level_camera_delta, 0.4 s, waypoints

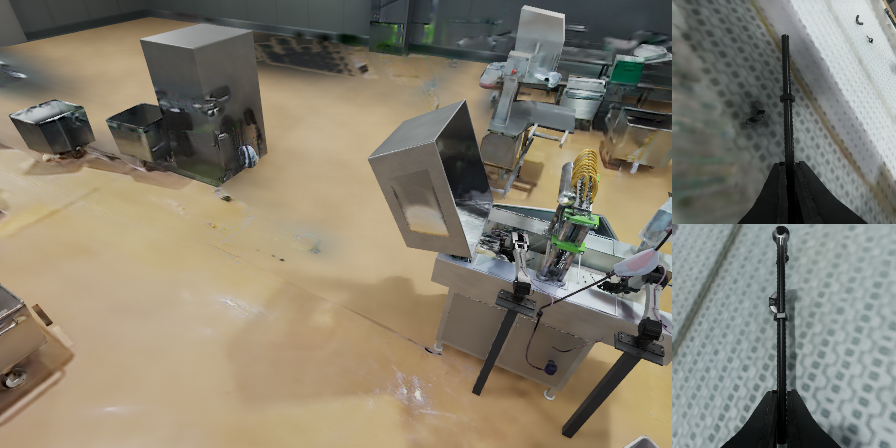R 1714 1858 1688, -24 69 68, 93 36 -3, 5. L 1312 1863 1933, 87 49 -8, 28 -62 -74, 5. Camera 1912, 0 62 78, 100 0 0

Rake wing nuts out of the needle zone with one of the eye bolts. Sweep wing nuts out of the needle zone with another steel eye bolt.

R504457470489514494495 L480453483510503505495
